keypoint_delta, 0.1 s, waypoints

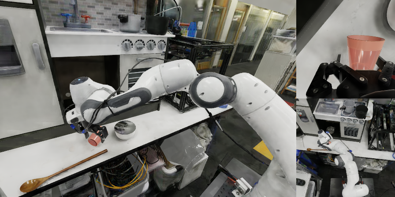R -231 566 551, 5 99 9, 96 -3 -29, 88. Camera 585, 4 48 88, 100 -8 0

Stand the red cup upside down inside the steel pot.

R490502451528470588518475586
